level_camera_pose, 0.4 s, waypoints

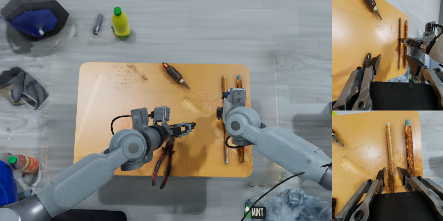R 216 1348 310, 0 94 35, 100 1 -1, 33. L 68 1241 233, 54 77 34, 82 -58 -1, 66. Camera 1365, 1 98 22, 100 -1 0
R554837328500594535600501499033 L517810308554577534582442499066

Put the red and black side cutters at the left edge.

R554835327500594534600501499033 L515812306551580531585447497066
